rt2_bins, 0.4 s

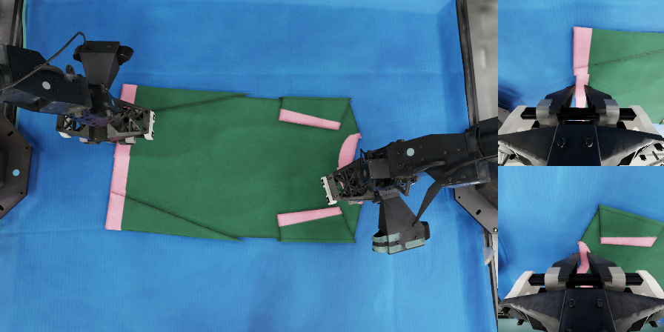R -17 -201 15, 0 5 -100, -25 97 4, 15. L 70 224 15, 3 -4 -100, -2 -100 4, 19. Camera -156 13 792, 22 -3 -98, 1 -100 3

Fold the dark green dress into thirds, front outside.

0 129 128 128 128 128 128 255 130 121 166 130 127 127 255
